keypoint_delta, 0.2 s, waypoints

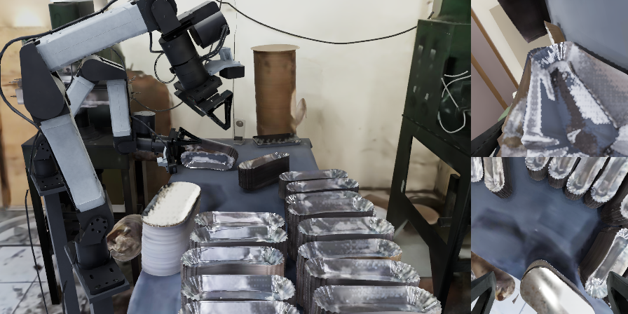R -47 259 857, 37 89 26, 52 3 -85, 98. L -124 493 1272, 99 8 -10, -3 91 42, 64. Camera 554, 0 38 92, 100 0 0

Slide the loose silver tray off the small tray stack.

R500500500 L499492499502487500498500502
